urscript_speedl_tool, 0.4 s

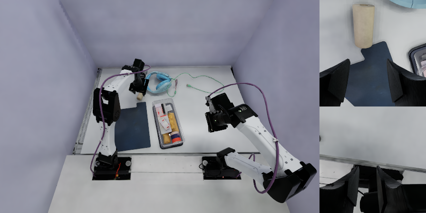R 280 694 269, -6 96 29, 98 0 22, 29. L -140 756 555, 6 95 32, 97 2 -23, 61. Camera 846, 0 86 51, 100 0 0

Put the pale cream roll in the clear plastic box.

speedl(in_tool([0.000, 0.000, 0.000, 0.00, 0.00, 0.00]), a=5) # right
rq_move(181) # right
speedl(in_tool([0.008, -0.017, 0.014, -0.01, 0.01, 0.02]), a=5) # left
rq_move(97) # left
